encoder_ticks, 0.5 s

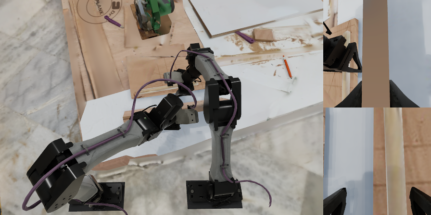R joints 6 138 111 -65 -30 -92, 444 -99 32, -8 49 -87, 99 14 -1, 69. L joints -50 94 59 -11 -4 43, 291 -102 131, 50 -49 -72, -85 -11 -52, 22. Camera 7 -34 829, 40 0 -92, -2 -100 -1
2119,3620,3313,1311,1709,996,69,1474,3113,2715,1924,1998,2542,22

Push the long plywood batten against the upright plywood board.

2119,3620,3310,1315,1704,996,53,1474,3113,2715,1924,1998,2542,0
